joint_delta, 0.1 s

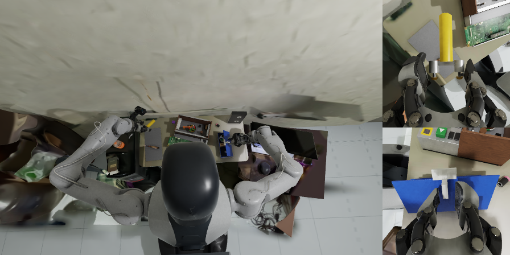R joints -31 -25 4 -67 -91 -54 -54, 349 -286 56, -3 85 -53, 100 4 0, 25. L joints -26 -23 33 -101 -16 -6 -49, 434 272 199, 20 -37 -91, -51 -83 23, 59. Camera 70 -22 1280, 31 0 -95, -5 -100 -2

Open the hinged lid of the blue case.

R509521505464523483556501 L500500500500500500500459
